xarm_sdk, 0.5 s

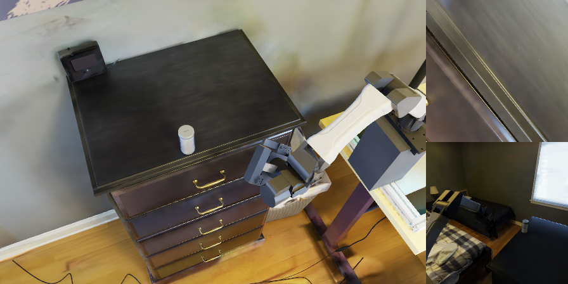R 466 -47 16, 23 -86 -46, -61 -50 62, 74. Camera 795 404 889, -20 -53 -83, -93 35 0
arm.set_servo_cartesian([465.9, -46.7, 16.1, 126.3, -39.4, -9.8])
arm.set_gripper_position(850)

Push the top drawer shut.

arm.set_servo_cartesian([464.7, -48.6, 12.8, 125.5, -38.3, -9.6])
